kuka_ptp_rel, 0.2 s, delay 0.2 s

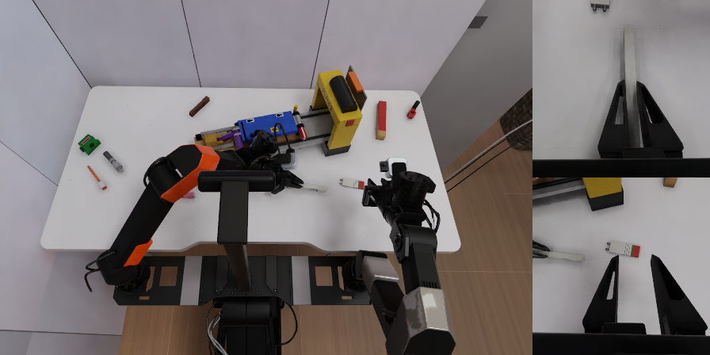R joints -8 46 -38 26 6 -4, 187 -338 166, 80 -1 -60, -2 -100 0, 30. L joints -53 133 -81 -14 -38 27, 248 -160 25, -14 -85 -51, -99 13 5, 10. Camera -178 -37 896, 46 -2 -89, -1 -100 2

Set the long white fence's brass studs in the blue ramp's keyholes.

R: PTP_REL {A1 0.80, A2 0.20, A3 0.33, A4 -0.46, A5 -0.16, A6 0.05}
R: GRIP(30.2)
L: PTP_REL {A1 0.99, A2 -1.16, A3 -3.45, A4 3.92, A5 1.65, A6 -0.10}
L: GRIP(0.0)
